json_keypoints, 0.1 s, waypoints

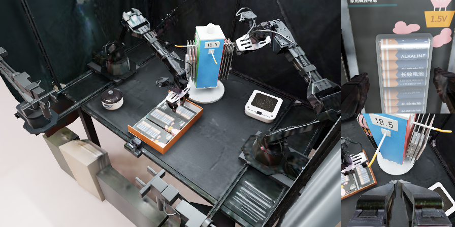R 131 -190 355, 23 55 -81, 92 -40 -1, 0. L -23 2 36, 0 2 -100, 100 3 0, 55. Camera -758 -557 963, 53 44 -73, 64 -77 0
{"right": {"points": [103.7, -255.3, 451.3, 121.8, -185.9, 354.6, 140.2, -193.8, 354.4]}, "left": {"points": [-23.7, -0.5, 156.1, 13.8, 3.1, 36.2, -60.8, 0.5, 36.0]}}

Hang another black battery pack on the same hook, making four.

{"right": {"points": [101.9, -254.2, 450.8, 121.2, -185.2, 354.0, 139.4, -193.4, 353.9]}, "left": {"points": [-19.7, -3.4, 155.4, 18.2, -0.4, 35.5, -57.0, -1.8, 35.3]}}
